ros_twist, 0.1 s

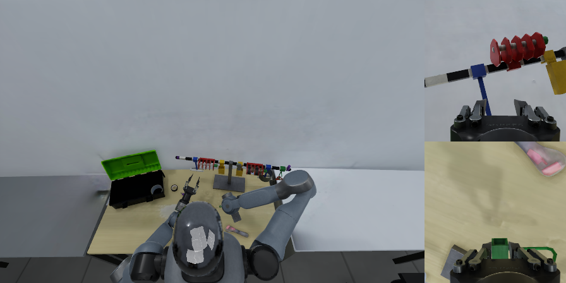R 381 -153 79, 41 -10 -91, -28 93 -23, 27. L 528 90 196, 88 -39 29, -31 -91 -27, 47. Camera -111 -51 1242, 68 2 -74, 0 -100 -3

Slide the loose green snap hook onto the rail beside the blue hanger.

right_twist: {linear: {x: 0.056, y: 0.089, z: 0.019}, angular: {x: -0.21, y: -0.18, z: 0.61}}
right_gripper: {position: 0.000}
left_twist: {linear: {x: -0.041, y: -0.003, z: -0.029}, angular: {x: 0.52, y: 0.16, z: -0.34}}
left_gripper: {position: 0.048}
